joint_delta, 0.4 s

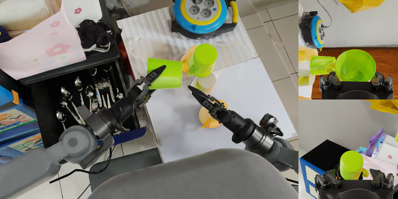R joints 36 -18 -130 123 119 22 -62, 312 -192 249, 71 64 29, 48 -15 -87, 88. L joints 19 -40 47 -127 -138 -13 0, 371 -126 269, 48 -88 0, 0 0 100, 81. Camera 105 -20 982, 28 -7 -96, -25 -97 0

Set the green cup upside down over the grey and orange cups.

R559560461518538538540501 L500500500500500500500489
